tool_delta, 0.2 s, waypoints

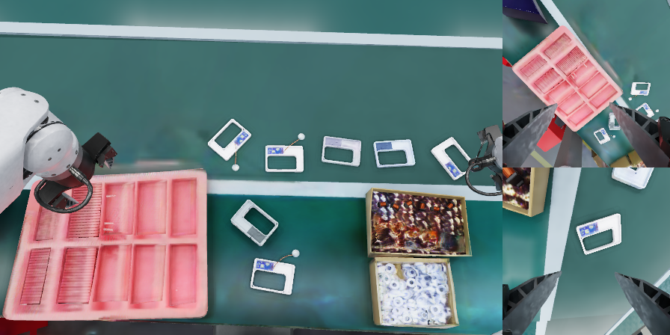R 554 1000 360, 21 94 28, -27 -22 94, 82. L -286 800 239, 0 100 0, 63 0 78, 82. Camera 1084, 0 95 32, 100 0 0

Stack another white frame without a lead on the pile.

R524538523505493482500 L500500500500500500501
